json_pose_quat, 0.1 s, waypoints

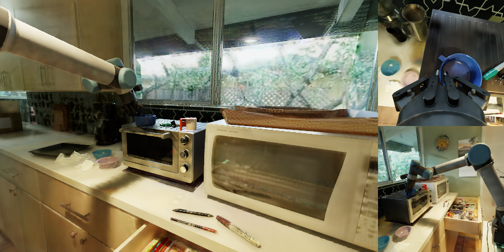R 774 127 281, 44 -3 -90, 14 -98 10, 11. Camera 119 -543 394, 86 48 -16, 48 -87 2
{"arm": {"position": [0.774, 0.127, 0.281], "rotation": [0.032, 0.971, 0.081, 0.222], "gripper": 0.011}}

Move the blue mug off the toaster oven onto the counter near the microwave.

{"arm": {"position": [0.773, 0.126, 0.297], "rotation": [0.030, 0.972, 0.079, 0.220], "gripper": 0.000}}
